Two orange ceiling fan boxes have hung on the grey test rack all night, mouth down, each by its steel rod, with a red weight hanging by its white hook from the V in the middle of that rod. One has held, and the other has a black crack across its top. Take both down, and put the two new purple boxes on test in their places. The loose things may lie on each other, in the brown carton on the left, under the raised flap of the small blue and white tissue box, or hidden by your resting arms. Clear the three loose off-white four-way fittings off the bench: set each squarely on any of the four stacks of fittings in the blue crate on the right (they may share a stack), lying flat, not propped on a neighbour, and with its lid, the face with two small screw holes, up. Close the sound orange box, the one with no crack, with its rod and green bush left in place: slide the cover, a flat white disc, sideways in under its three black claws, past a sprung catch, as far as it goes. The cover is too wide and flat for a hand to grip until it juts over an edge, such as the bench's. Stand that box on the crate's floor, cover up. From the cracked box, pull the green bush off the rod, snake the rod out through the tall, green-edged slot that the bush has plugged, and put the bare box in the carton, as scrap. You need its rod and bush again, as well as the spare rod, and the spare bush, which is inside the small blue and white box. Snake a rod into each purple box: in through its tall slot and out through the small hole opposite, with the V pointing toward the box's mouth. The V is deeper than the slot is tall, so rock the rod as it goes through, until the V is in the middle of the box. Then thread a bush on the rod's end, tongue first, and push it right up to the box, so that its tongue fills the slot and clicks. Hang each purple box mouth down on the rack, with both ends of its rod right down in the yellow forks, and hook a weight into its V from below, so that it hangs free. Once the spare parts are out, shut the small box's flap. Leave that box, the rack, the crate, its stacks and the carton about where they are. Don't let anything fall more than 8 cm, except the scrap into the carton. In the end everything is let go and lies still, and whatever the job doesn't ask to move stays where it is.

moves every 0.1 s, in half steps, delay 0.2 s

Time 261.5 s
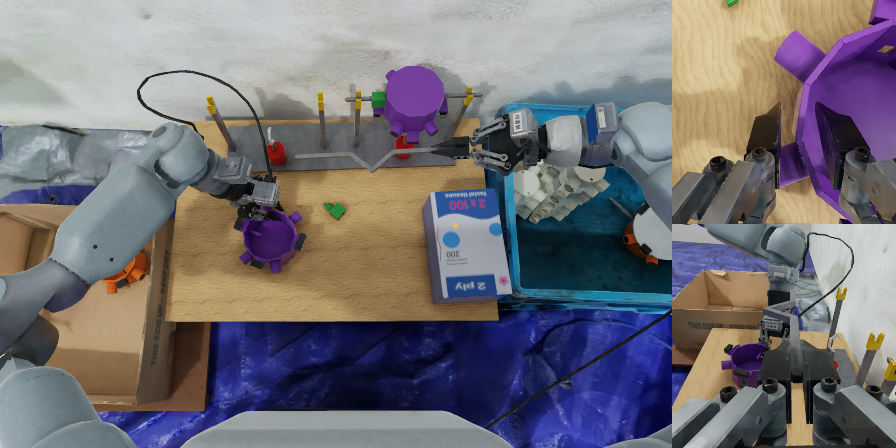C573 R537675332403524506504489599007e635625247 L469747326546588490483498402022e389661259

L506496500506516524500
L508496497506518528500e515472543
L510496497508518527500e516468545
L506496498508514521500
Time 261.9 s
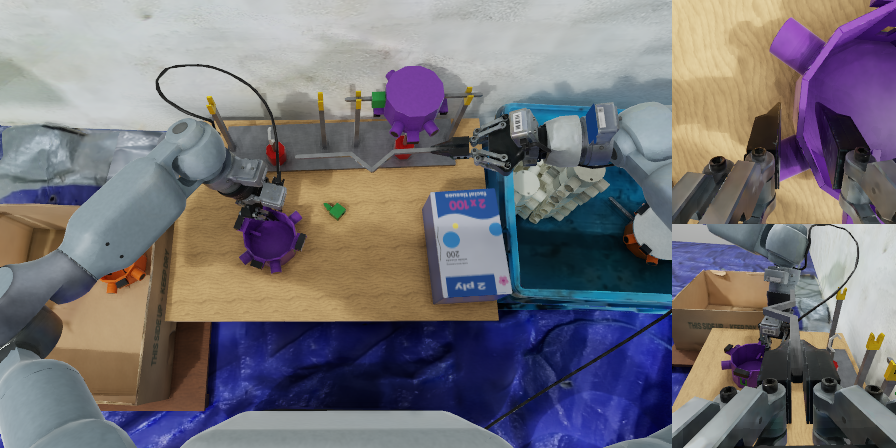C573 R537675332403524506504489599007e635625247 L467748326531595491475498403022e391660263

L506496496503510516500
L502498498501506508478
L504498500500504502478e503490510
L500500500500500500487e498490506
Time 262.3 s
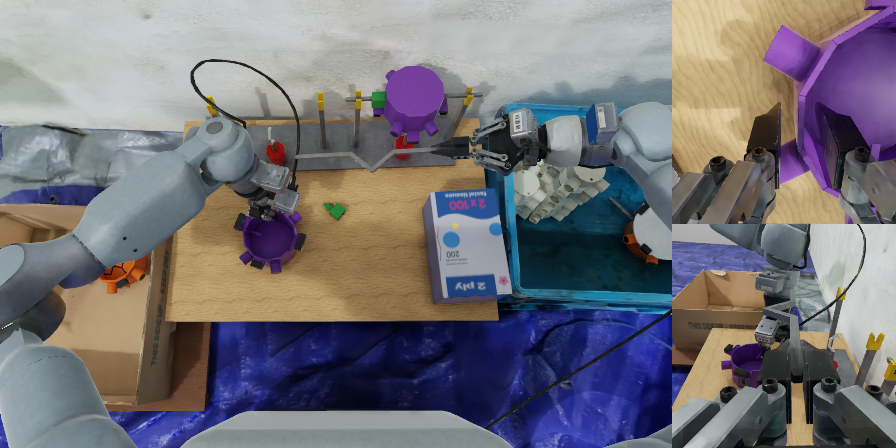C573 R537675332403524506504489599007e635625247 L468747326517598493468498405018e393656269

hold
hold
hold
hold
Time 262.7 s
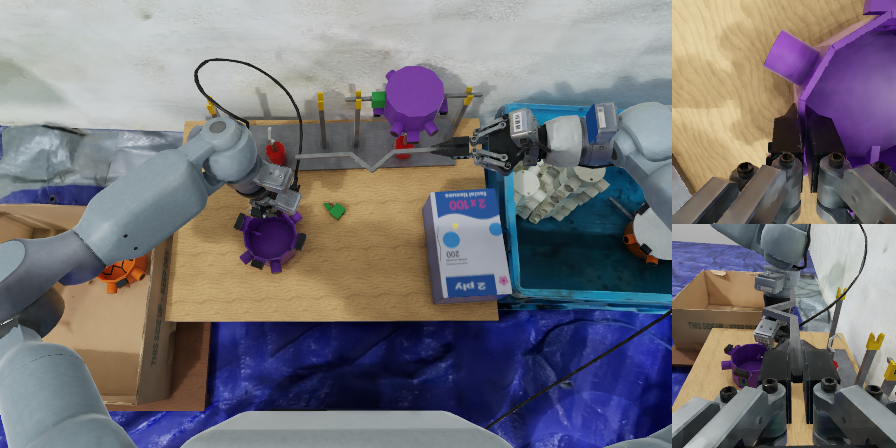C573 R537675332403524506504489599007e635625247 L468747326516598493467498405003e394654270

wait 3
R506490498 L500488500
R512480497 L500478500
R532454495502500504494 L502448500
R548438492502500506494 L504426502e485452513
R569480490504502506494 L506406504506502498498e475440508
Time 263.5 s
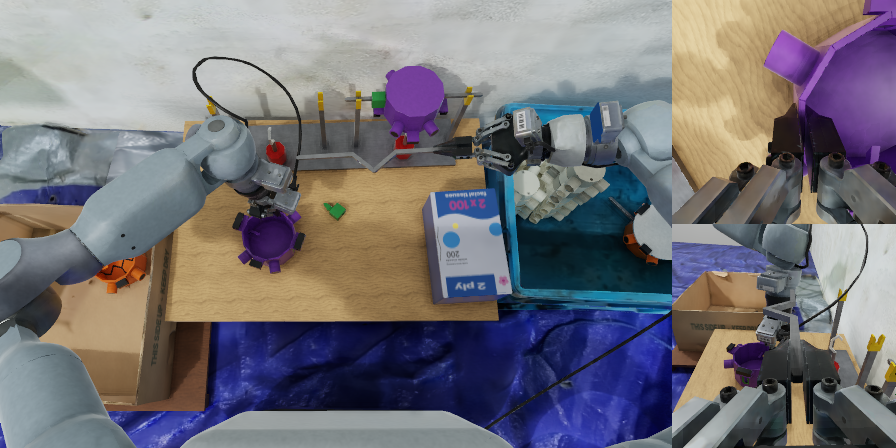C573 R539672331403523505503490599007e636624245 L467745325516598492468498405003e392652270

R583526489505504508494 L502400500510502497498
R552556492498504504494 L504392480521502488498
R510558499 L508384469533502481498
R474534500 L509380457546502474498
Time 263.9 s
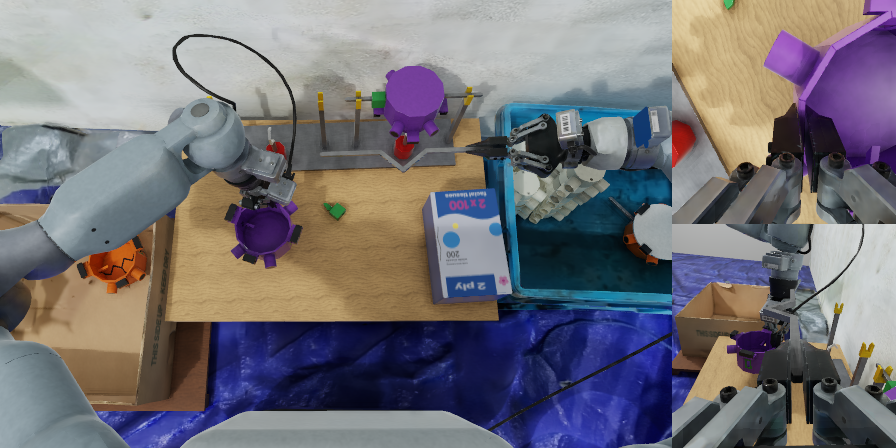C573 R551670329402518506504487599007e638624241 L467727325518598497468503405003e386643268

R462520501 L514384449554502468498e408448353
R468508499 L510394449558496467498
R478506496e498514502 L513400457560492467498
R492506499e500512498 L513414465560488467498
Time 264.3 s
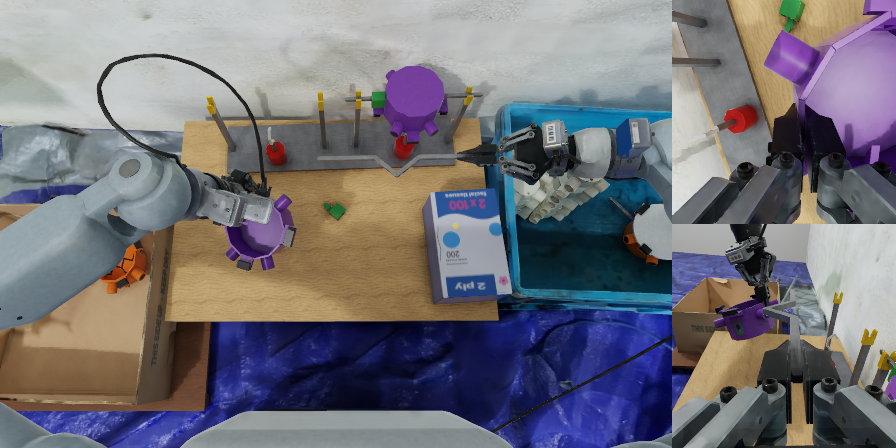C573 R548675329402518507505487599007e637625242 L467707321533591526473536411003e370635248

L510426471558482469498
L508442479558478473498
L507452489558474477498
L506468504559472481498
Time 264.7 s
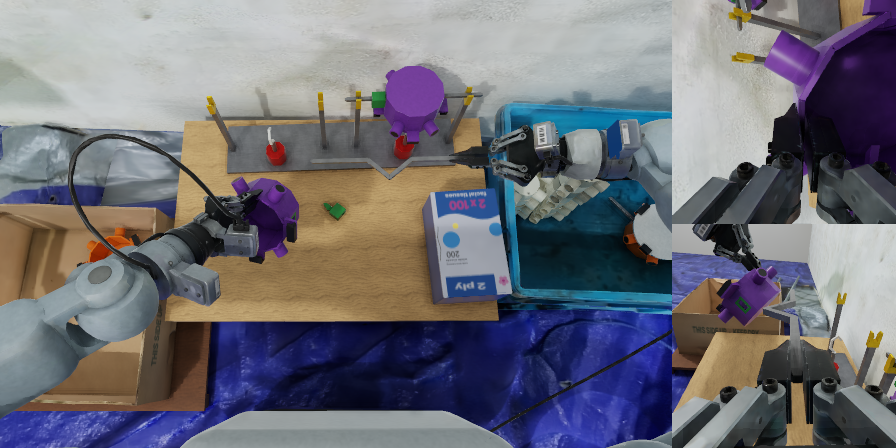C573 R545676329402518506504488599007e637627243 L468686319545554571498580441003e362620220

L509480515557470487498
L504498530554470494498
L501504538552472498498
L481504540540470501498e599712364
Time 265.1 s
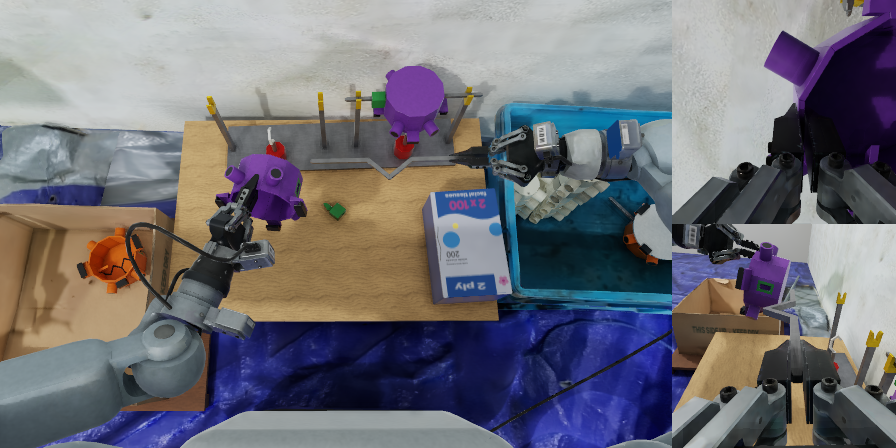C573 R545676329402518507504488599007e637627243 L470677323533511594516597483003e366636223

L461514533528468500498e591654386
R499504490 L458522521510480499498
L487504507504494500498
L498494502
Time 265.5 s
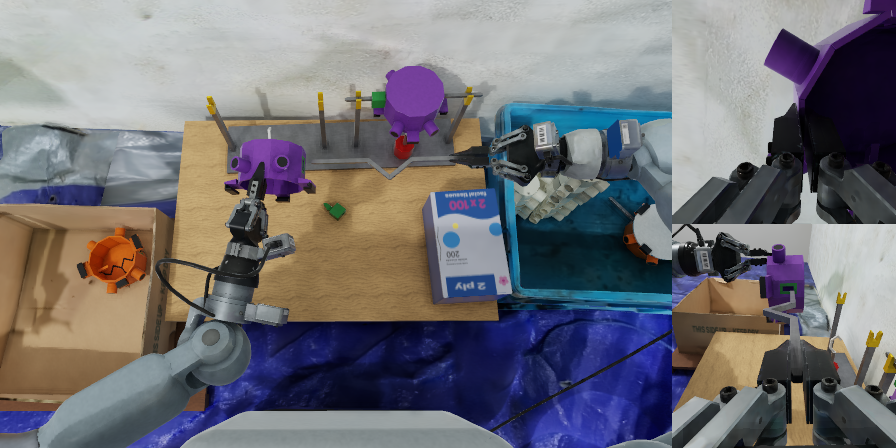C573 R545676329402518506504488599007e637627243 L470677329520488597518598509003e379668208

L500494500
L500496500
hold
hold
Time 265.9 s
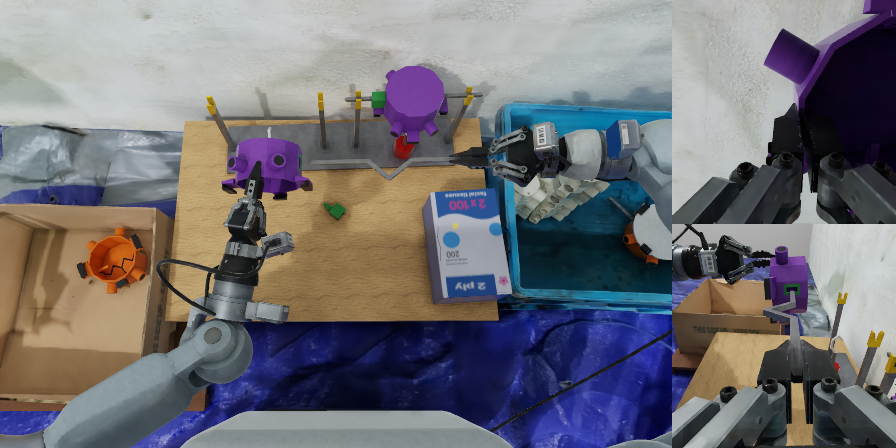C573 R545676329402518506504488599007e637627243 L469677329518487597518598510003e381669207

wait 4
R492500505
R487498507
R480500504
R480502500
R484502497
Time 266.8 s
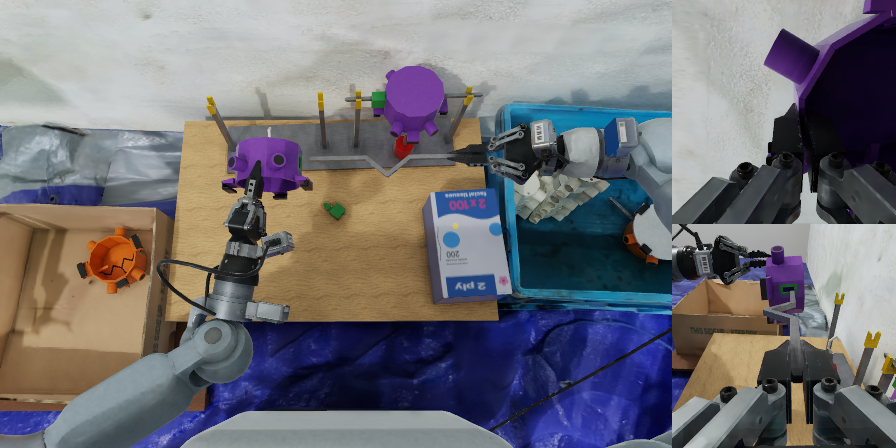C573 R543676330402518507505488599007e636627243 L469677329518486597518598510003e381669207

R486504497
R488502499
R488500497
R492504497
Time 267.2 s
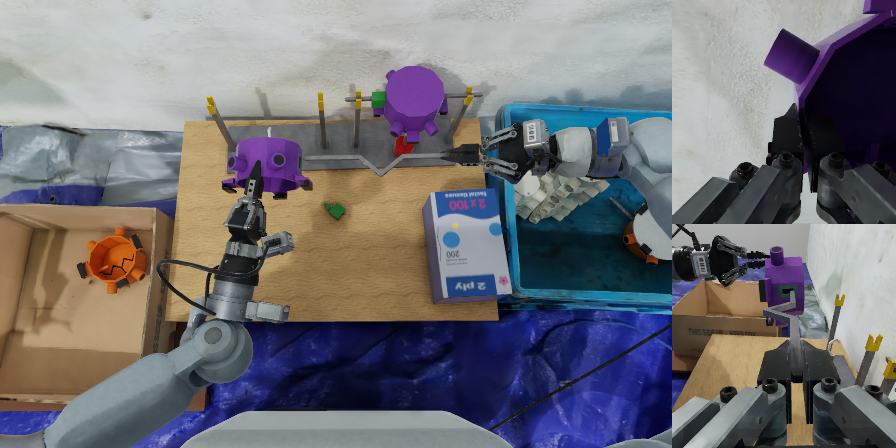C573 R541676330402518507505488599007e636627244 L469677329518486597518598510003e381669207

R492506499
R492504499
R490502499
R488504499
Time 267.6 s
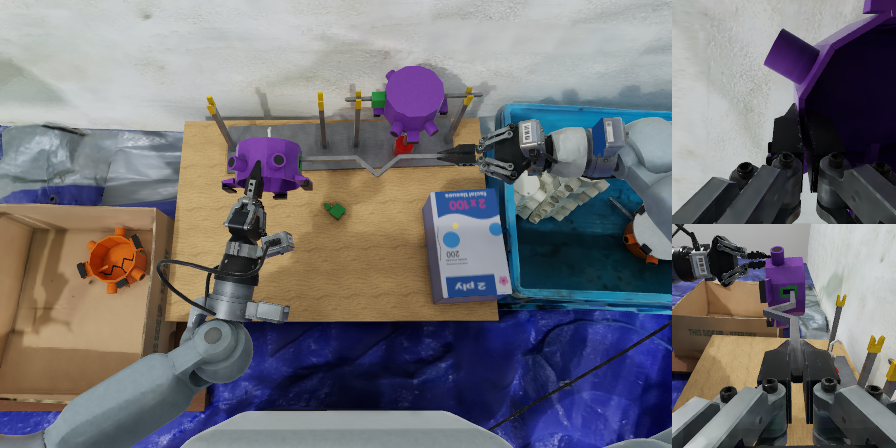C573 R540676330402518507505488599007e636627244 L469677329518486597518598510003e381669207

R484504497
R480506500502498502494
R476508500
R470510500
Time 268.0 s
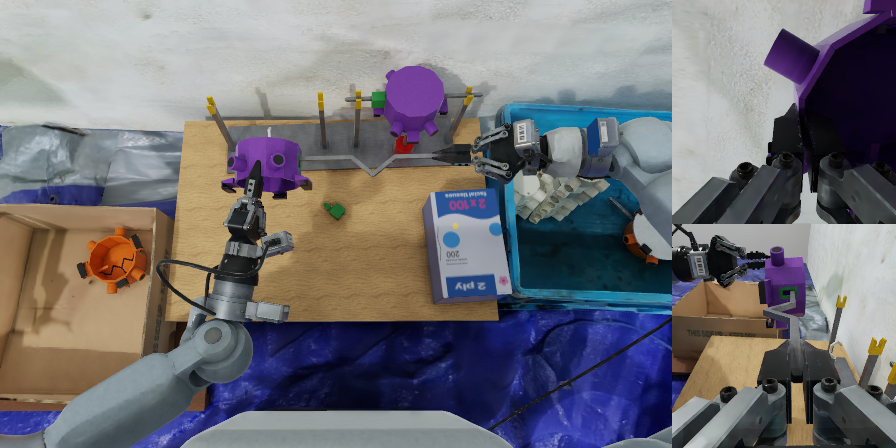C573 R538676330402517507505487599007e636628245 L469677330518486597518598511003e381669207

R466510501
R460510501
R456512502
R454512500e489522515
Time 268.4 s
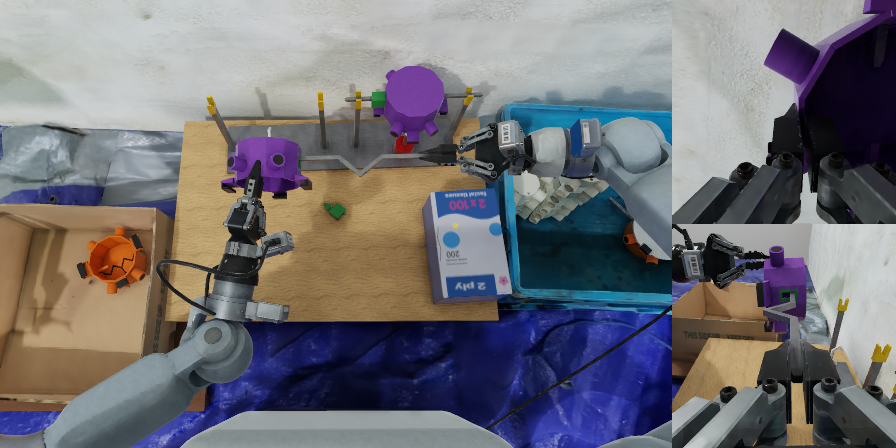C573 R532678331402517507504486599007e634629247 L469677330518486597518598511003e381669207

R454510500e489524513
R458508499
R462508499
R468506497502500502494
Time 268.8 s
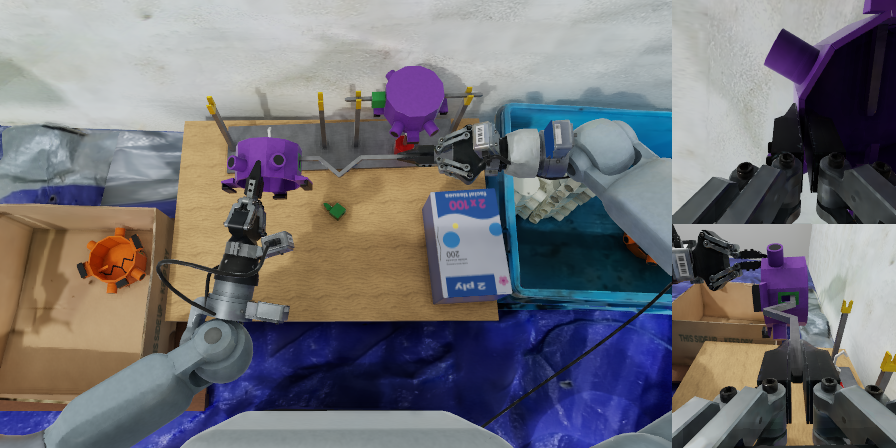C573 R523680331402517507504487599007e633632250 L469677329518486597518598510003e381669207

R471506494
R479506494
R483504493500500500494
R491504493
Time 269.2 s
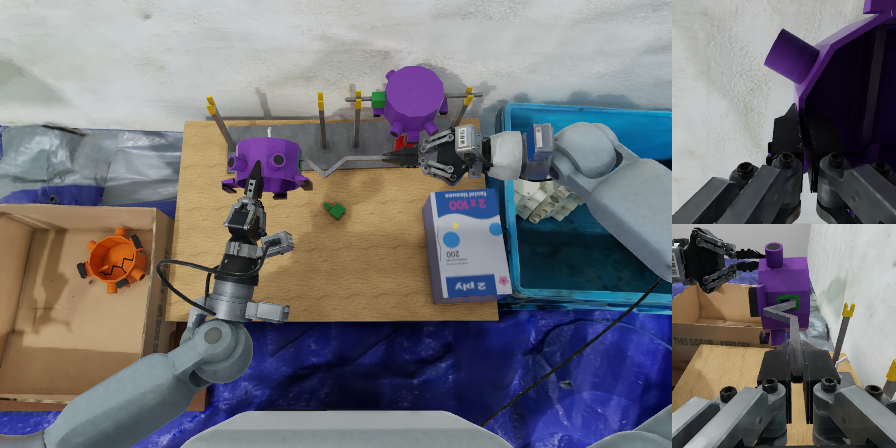C573 R518680331402516507505486599007e632633252 L469677329518486597518598510003e381669207

R496502494
R500502496
R500504496
R500504498
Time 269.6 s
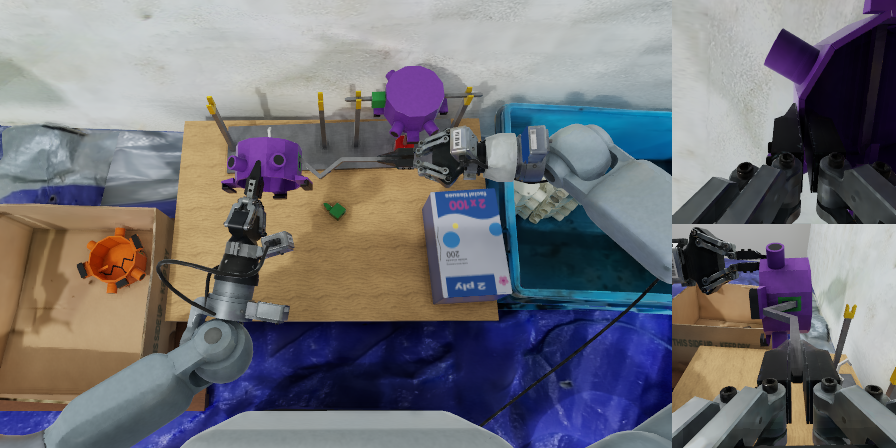C573 R516681331402516508505486599007e631634252 L469677329518486597518598511003e381669207

R498502498
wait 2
R494502500
R490502503
R487502509498496500494
R487502513
R490498521500494500494
R494496521500492498494
